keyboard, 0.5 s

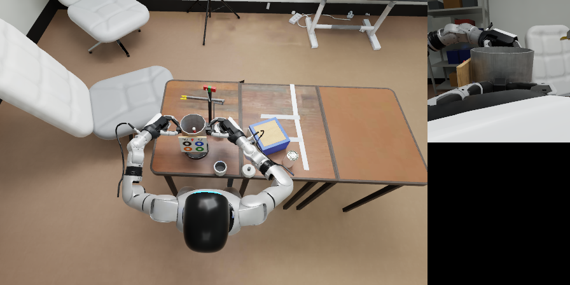R -17 892 565, -100 -3 -5, -5 5 100, 16, tips -19 121 166, -20 148 171, -20 111 95, -39 113 88, -57 125 83. L -156 896 568, 90 43 -2, -1 5 100, 16, tips 5 121 167, 5 149 170, 13 112 98, 34 115 95, 53 125 92. Camera 1067, 0 87 49, 100 0 0

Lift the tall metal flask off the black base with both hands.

R> r71 x16 L> r69 w1 x16
